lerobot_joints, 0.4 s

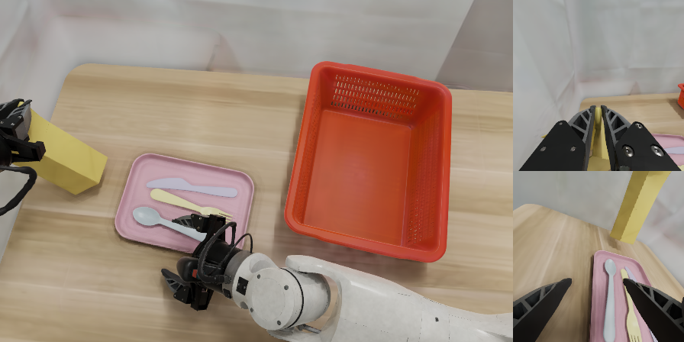R joints -67 -64 15 -109 2 33 2, 288 177 48, 39 76 -53, 90 -20 38, 82. L joints 105 -57 -125 -124 -30 55 -24, 441 375 245, 88 -14 -45, -17 -99 -1, 9. Camera 95 39 802, 41 0 -91, 0 -100 0
{"right_j1.pos": -67.1, "right_j2.pos": -64.4, "right_j3.pos": 14.6, "right_j4.pos": -109.1, "right_j5.pos": 2.5, "right_j6.pos": 33.4, "right_j7.pos": 2.4, "right_grip.pos": 100, "left_j1.pos": 105.2, "left_j2.pos": -56.7, "left_j3.pos": -124.7, "left_j4.pos": -123.8, "left_j5.pos": -29.7, "left_j6.pos": 55.1, "left_j7.pos": -24.0, "left_grip.pos": 10}

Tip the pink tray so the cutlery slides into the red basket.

{"right_j1.pos": -67.1, "right_j2.pos": -64.4, "right_j3.pos": 14.6, "right_j4.pos": -109.1, "right_j5.pos": 2.4, "right_j6.pos": 33.4, "right_j7.pos": 2.4, "right_grip.pos": 100, "left_j1.pos": 105.2, "left_j2.pos": -56.7, "left_j3.pos": -124.7, "left_j4.pos": -123.8, "left_j5.pos": -29.7, "left_j6.pos": 55.1, "left_j7.pos": -24.0, "left_grip.pos": 0}
